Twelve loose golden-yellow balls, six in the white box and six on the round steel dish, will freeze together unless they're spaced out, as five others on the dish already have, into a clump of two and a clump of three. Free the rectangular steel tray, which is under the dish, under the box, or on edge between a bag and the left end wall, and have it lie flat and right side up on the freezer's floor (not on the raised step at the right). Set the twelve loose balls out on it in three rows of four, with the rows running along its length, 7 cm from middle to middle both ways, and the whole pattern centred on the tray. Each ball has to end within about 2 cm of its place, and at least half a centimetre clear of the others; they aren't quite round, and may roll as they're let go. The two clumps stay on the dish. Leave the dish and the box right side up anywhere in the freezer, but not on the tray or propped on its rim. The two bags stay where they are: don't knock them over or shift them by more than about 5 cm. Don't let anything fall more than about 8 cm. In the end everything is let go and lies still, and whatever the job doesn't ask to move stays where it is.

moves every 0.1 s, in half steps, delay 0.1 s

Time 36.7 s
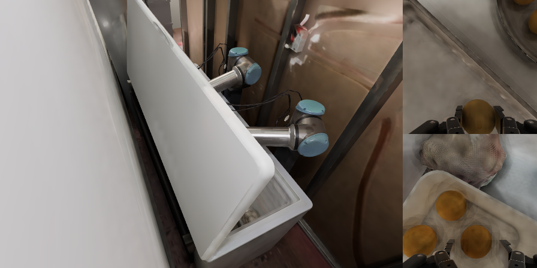C548 R484856514501598519579511440063 L502853428500600500462500408044

R504532509 L503542499
R505524508 L503538499
R503516507 L503534499
R504510505500500500460 L503524499500500500519
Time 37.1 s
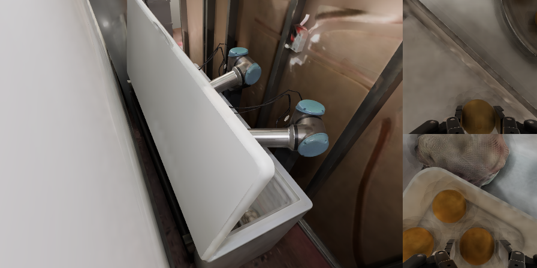C548 R484859515501598519579511440063 L502858428500600500462500408044

R503504502500500500460 L502516501500500500519
R503500502500500500460 L502510501500500500519
L502506501500500500519
R503498502500500500460 L502504501501500498514
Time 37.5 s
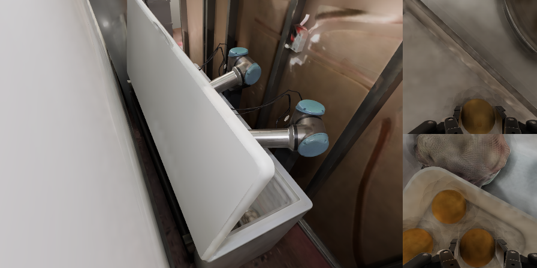C548 R484860515501598519579511440051 L502860428500600500462500408055

R503496502501500498460 L503504499
R502474497500500500460 L503484499
R501452491500500500460 L503466499
R499416483 L500438500
